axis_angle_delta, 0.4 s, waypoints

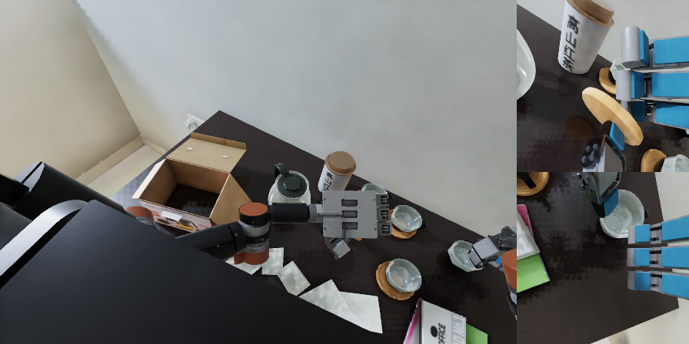R 527 -394 78, -18 13 -97, -49 85 21, 29, tips -99 -65 136, -96 -106 133, -69 -121 128, -45 -139 126. L 490 -88 78, 53 5 -85, 68 -63 38, 0, tips -98 75 128, -83 89 116, -48 87 89, -24 101 77. Base. Head 24 52. Camera 124 25 682, 56 26 -79, 41 -91 0

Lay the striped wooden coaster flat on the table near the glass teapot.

right position: 2.3 -2.0 0.0; rotation: 0.01 0.00 -1.00 13.6; gripper: 3.1; thumb: 0.0 0.0 0.0; index: 0.0 0.0 0.0; ring: 0.0 0.0 0.0
left position: -0.1 0.1 -1.7; rotation: 0.46 0.49 0.74 0.8; gripper: 2.6; thumb: 0.0 -0.3 0.2; index: -0.3 0.5 0.5; middle: -1.0 1.8 2.6; ring: -0.7 1.5 2.8
base: 0.0 0.0 0.0
